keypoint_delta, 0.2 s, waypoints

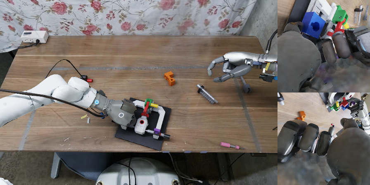R 280 604 464, -66 68 -32, 23 -23 -95, 24, tips -50 -136 238, -48 -169 237, -18 -133 140, 0 -134 138, 15 -145 126. L -50 800 406, 22 78 59, 96 -5 -29, 34, tips -63 142 220, -64 187 220, -27 150 121, -12 153 121, 8 162 108. Camera 866, 0 84 55, 100 0 0

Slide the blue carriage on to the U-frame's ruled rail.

R500500500499501504501499495t500499500i500500500l500500500 L497502493468502509533498490i500499500m500500500r500500500
